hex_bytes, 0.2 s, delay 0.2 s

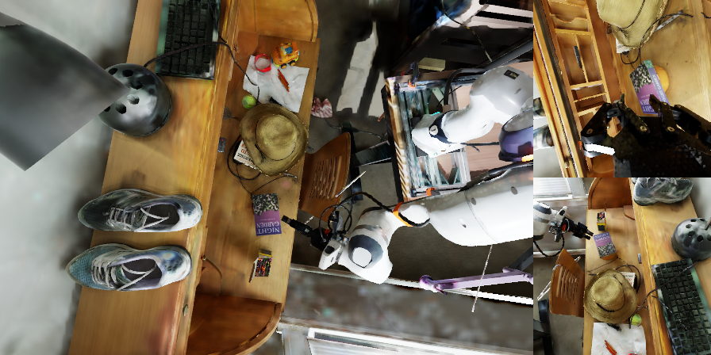R 74 787 -111, -80 46 39, 36 88 -30, 55. Camera 944, 0 100 6, 100 0 0

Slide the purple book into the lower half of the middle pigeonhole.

7838FA78586F7DA77457D
